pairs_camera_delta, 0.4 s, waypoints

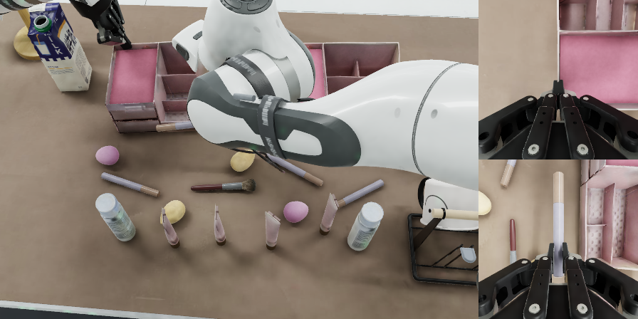R -62 -74 895, -21 39 90, -2 -92 40, 13. L -250 -255 1028, 30 47 83, 3 86 -50, 3. Camera 863, -4 -50 -86

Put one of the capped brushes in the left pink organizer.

R: position x=-11 y=-83 z=-13 rotation rx=+5.5 ry=+2.9 rz=-4.1 grip=-13 | L: rotation rx=-0.1 ry=-0.1 rz=+0.0 grip=-3
